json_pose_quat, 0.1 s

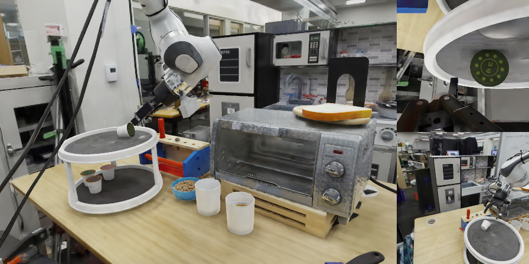R 585 203 235, -24 73 -64, -95 -32 0, 78. Camera -31 -427 433, 81 52 -28, 53 -85 -5
{"arm": {"position": [0.585, 0.203, 0.235], "rotation": [0.248, -0.736, 0.529, 0.344], "gripper": 0.078}}

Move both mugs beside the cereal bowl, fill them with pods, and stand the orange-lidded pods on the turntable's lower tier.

{"arm": {"position": [0.576, 0.227, 0.210], "rotation": [0.246, -0.738, 0.525, 0.345]}}
